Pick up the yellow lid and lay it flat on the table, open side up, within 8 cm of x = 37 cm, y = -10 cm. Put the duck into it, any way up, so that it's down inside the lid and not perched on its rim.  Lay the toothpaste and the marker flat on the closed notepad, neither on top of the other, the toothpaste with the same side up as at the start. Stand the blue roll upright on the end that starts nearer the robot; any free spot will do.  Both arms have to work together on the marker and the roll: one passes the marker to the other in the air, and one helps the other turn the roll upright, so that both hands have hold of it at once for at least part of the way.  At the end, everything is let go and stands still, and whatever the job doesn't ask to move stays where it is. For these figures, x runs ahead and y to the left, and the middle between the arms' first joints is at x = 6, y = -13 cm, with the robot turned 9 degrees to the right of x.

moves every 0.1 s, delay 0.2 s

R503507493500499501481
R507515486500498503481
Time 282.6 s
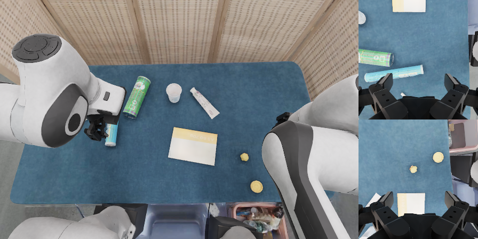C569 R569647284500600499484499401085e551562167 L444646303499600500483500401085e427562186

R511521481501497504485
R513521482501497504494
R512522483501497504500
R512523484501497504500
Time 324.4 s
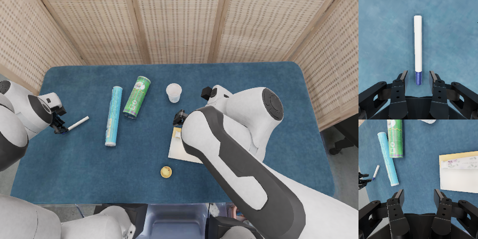C569 R500660304448584514581554477050e559554195 L367712322500600499558499419036e417565261

hold
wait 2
L500506501
L501511501
L501514501500499500500
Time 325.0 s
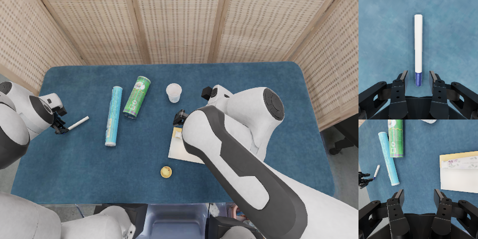C569 R500660304447584514581555478050e560554195 L367713322500600499559499419036e417566263

L500510502
L499507502
L499507501
L500509500
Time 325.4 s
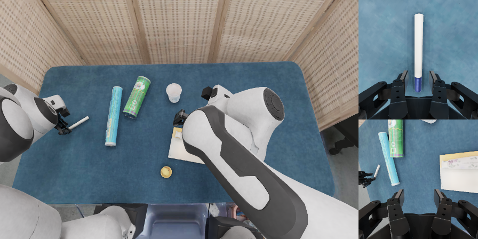C569 R500660304447584514581555478050e560554195 L367717322500600499560499420036e416568266

L500508500
L499507501
L499504500
L499502501
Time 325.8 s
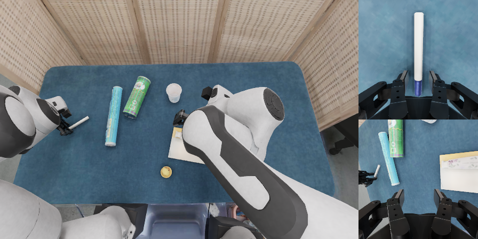C569 R500660304447584514581555478050e560554195 L367720322500600499560499420036e415570267

hold
hold
hold
hold
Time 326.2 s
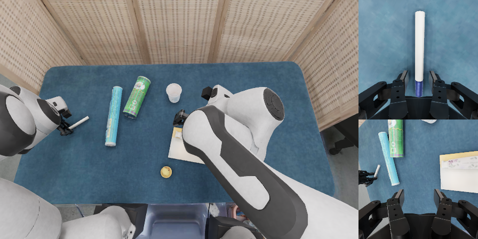C569 R500660304447584514581555478050e560554195 L367721323500600500560499420036e415570268

L500500499500500500464
L500500500500500500464
L500500500500500500468
L500499500500500500477
L500499500500500500486
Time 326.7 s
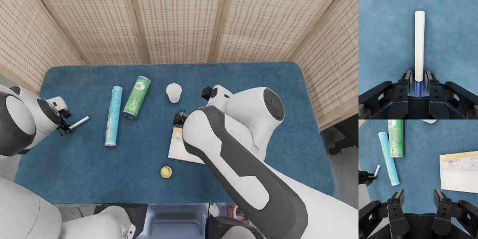C569 R500660304447584514581555478050e560554195 L367721322500600500560499420019e415570268

L500499500500500500487
L500486500500500500487
L500474500500500500487
L501455498498497498490
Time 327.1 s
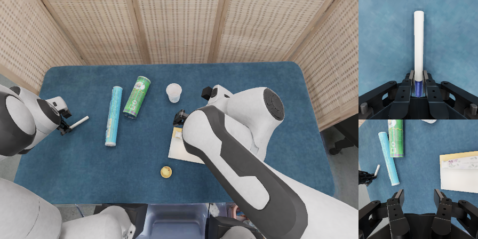C569 R500660304447584514581555478050e560554195 L367720323500600500560499420013e415569266

L501447497497495497490
L501442498496494496490
L501443498496494496490
L508452496495494495490
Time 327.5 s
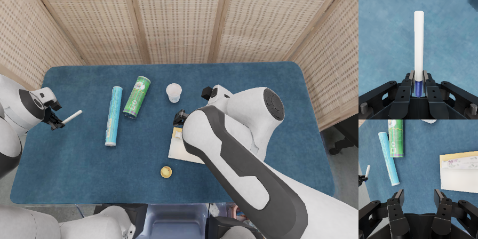C569 R500660304447584514581555478050e560554195 L367701323504600498564496423013e419562255

L513458495496493496490
L520470494496494496490
L522476493497495497490
L526484491496495497490
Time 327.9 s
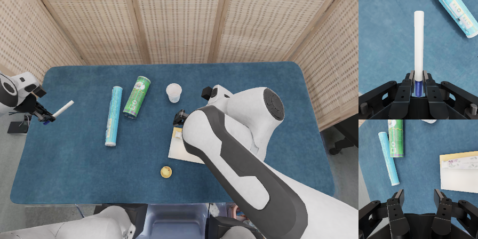C569 R500660304447584514581555478050e560554195 L371681322512599494570487430013e421557241

L528487491497495497490
L530491490497496497490
L530494490498496497490
L532497490498495497490
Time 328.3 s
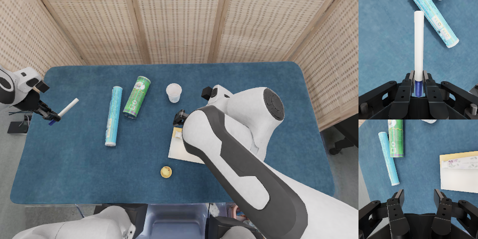C569 R500660304447584514581555478050e560554195 L383674319518598491574480436013e423555233

L532498491498495498490
L532499491498496498490
L532499491498496497490
L532500490498496497490
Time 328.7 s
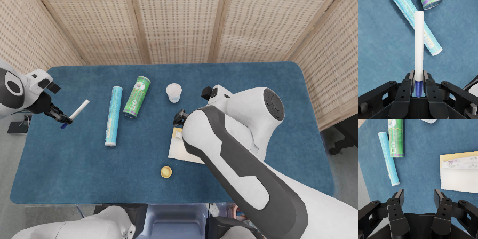C569 R500660304447584514581555478050e560554195 L396673315523597489577475441013e425554226

L531500490498496498490
L532500491498496498490
L532500491498496498490
L531500490498496497490
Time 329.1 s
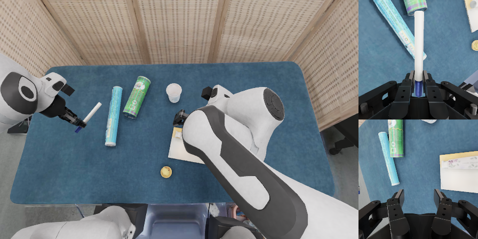C569 R500660304447584514581555478050e560554195 L410673311527595488579470446013e426554220

L532500490498496497490
L531500491498496498490
L532500491498497498490
L532500491499496498490
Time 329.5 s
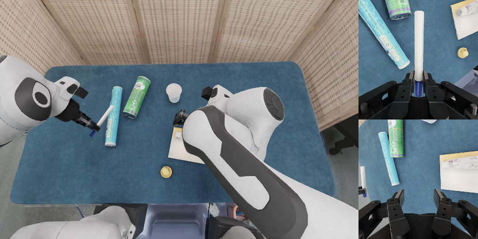C569 R500660304447584514581555478050e560554195 L423673308532594486580465452013e427554215

L531500491499496497490
L531501491498496498490
L532501491498496498490
L532501491498496498490
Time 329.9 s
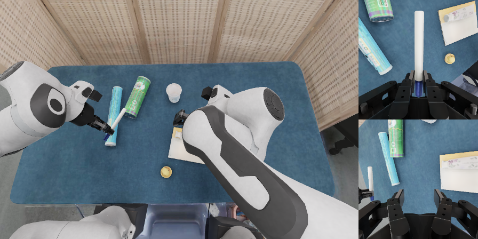C569 R500660304447584514581555478050e560554195 L436673304537592486581461457013e428554210

L531500491499496497490
L531500491498496498490
L532500492498496498490
L532501491498496498490
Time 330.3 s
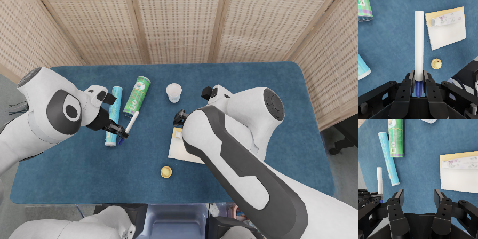C569 R500660304447584514581555478050e560554195 L450673300541590485582456462013e428555207

L531501491499495497490
L532501491499496498490
L532500491499496498490
L532500491498496498490
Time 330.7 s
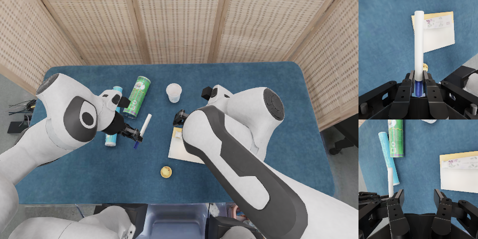C569 R500660304447584514581555478050e560554195 L462673297545588485582453468013e428555205

L529501492498496497490
L518501495
L515501496500498499490
L515501496499498499490
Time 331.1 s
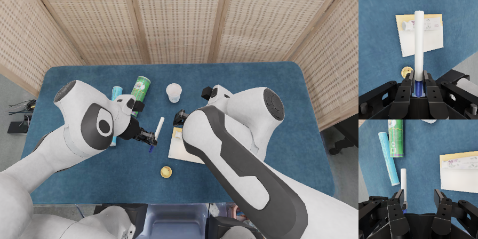C569 R500660304447584514581555478050e560554195 L476673294550586485581448473013e427556203

L517501495499498499490
L513501497
L507501498
L506501498499498500490
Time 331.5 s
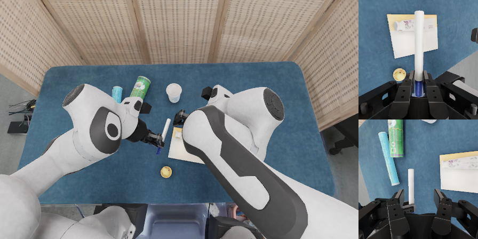C569 R500660304447584514581555478050e560554195 L482673292551585486581447476013e427556203

L506501498
L508501498
L508501498
L507501498499499499490e505500499
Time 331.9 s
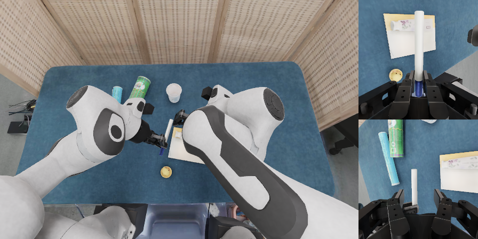C569 R500660304447584514581555478050e560554195 L485673291552584486581446477013e427556203

L506501498e506500499
L503501499
hold
hold
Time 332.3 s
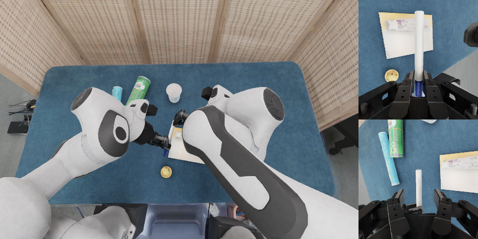C569 R500660304447584514581555478050e560554195 L488673291553584486581445478013e428556203

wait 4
R494509502
R489518503500499500500
R487524505
R489519506
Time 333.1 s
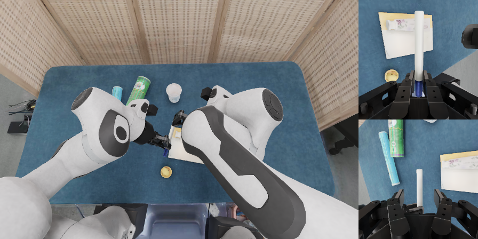C569 R499661304447584514581555478050e559554196 L488673291553584486581445478013e429556203

R491511505
R493509502
R496506502
R497506502
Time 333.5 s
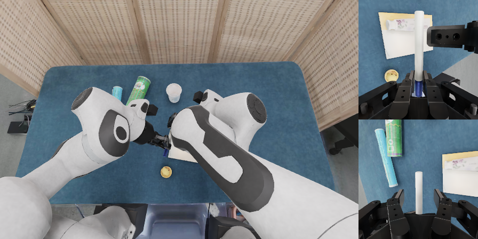C569 R495669305447584514581555478050e556553204 L488673291553584486581445479013e429556203

R496505503
R495507502
R495507503
R495507503
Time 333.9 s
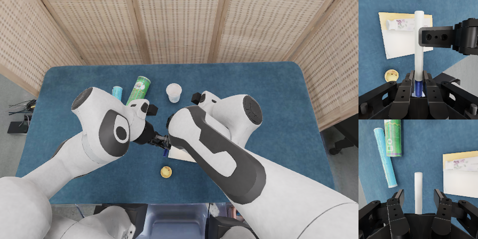C569 R494671306447584514581555478050e555553206 L488673291553584486581445478013e429556203

R496506502
R497503502
hold
hold
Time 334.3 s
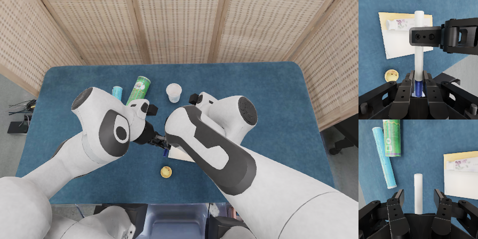C569 R492673306447584514581555478050e553554209 L488673291553584486581445478013e429556203

hold
hold
R500501500500500500460
R500501501500500500460
R500501501500500500460
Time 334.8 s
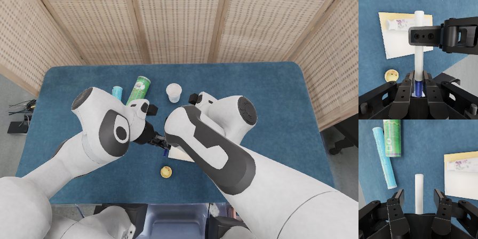C569 R492673306447584514581555478048e553554209 L488673291553584486581445478013e429556203

R500501500500500500463
R500500500500500500472
R500500500500500500481
R500500500500500500487
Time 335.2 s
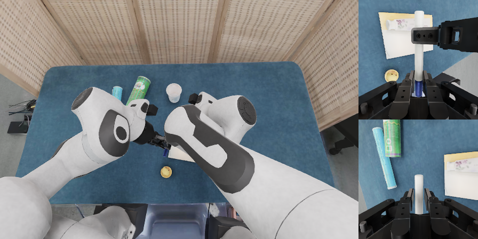C569 R492673307447584514581555478016e553554209 L488673291553584486581445479013e429556203

R500500500500500500487
R500500500500500500487 L500500500500499500540
L500499500500499500540
L500499500501500500540
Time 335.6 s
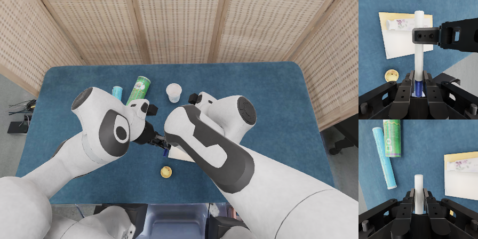C569 R492673307447584514581555478013e553554209 L488673291553584486581445479014e429556203

L500499500501500500540
L493490501500500500540
L487481503500500500534
R504502498499503499490 L480477507500500501526
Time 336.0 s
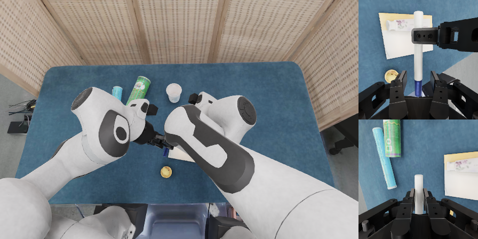C569 R492673307447584514581555478013e553554209 L487673291553584486581445479044e429556202

R508505496497507498490 L477482509500499502517
R513508493496511497490 L475495513500498504509
R516508492496513497490 L473501515500498505500
R518509491495514496490 L473505516500499505500
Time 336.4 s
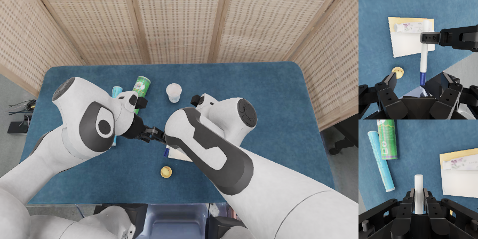C569 R494675306450585515580553471013e553554209 L479666294551585487582447480074e428557198

R518510491494514496490 L474505517500499505500
R517510492495514496490 L473504518501498505500
R517510492495514496490 L473504517501498505500
R516511491495515496490 L473504516501498505500
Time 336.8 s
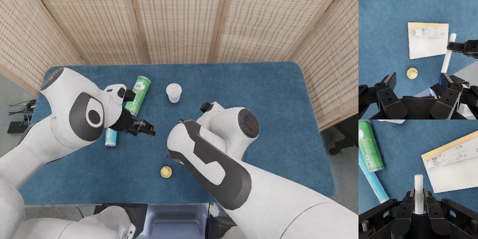C569 R502680303458589518574545450013e553553206 L468667301545589489587454482074e430556202

R516510492494515496490 L474504517501499505500
R516511492495514496490 L473504517501498505500
R516511493495514496490 L473505517500498505500
R515512493495515496490 L473505517500498505500
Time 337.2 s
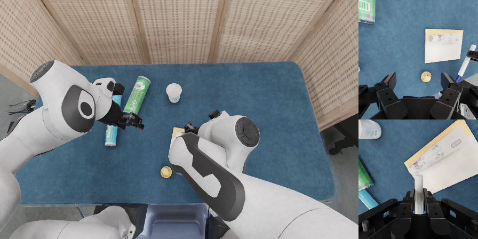C569 R509685299467592519563537431013e553553205 L456669307539592492590461484074e432555207

R513513493494515496490 L474504518501498505500
R513514494494515496490 L473505517501498505500
R513515495494515496490 L473507516500498505500
R511516496495514495490 L474510517500498506500
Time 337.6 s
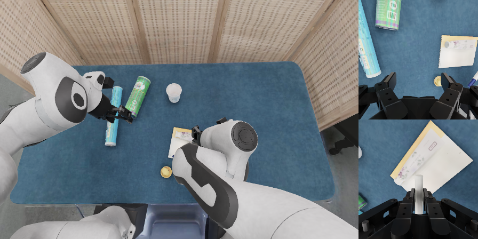C569 R515690296476595518547527416013e551554206 L445671314532594494594467487074e432554214

R509516496495514495490 L474511517501498506500
R507518497495515496490 L476514515501498506500
R507518497495515496490 L476516514501497506500
R505520499495514496490 L479521514501497507500
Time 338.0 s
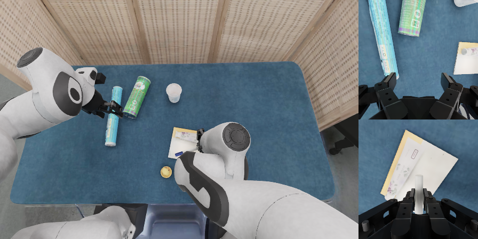C569 R519697294485598514528517405013e549554211 L434675321525597496596475490074e432553222

R502520500494514496490 L481523513501498507500
R501522501494515496490 L484525510501498507500
R501522501495515496490 L486526510501497507500
R500522501495513497490 L489529507501497507500
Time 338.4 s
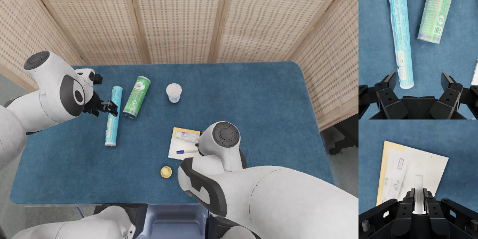C569 R521705293493599508506508401013e548556221 L425684326516599497599484494074e431554232

R500520502496511497490 L492529505501498506500
R500512502498507498490 L495518503501499503500
R499508501499504498490 L497513503501499503500
R500507500499503499490 L498513502501499503500
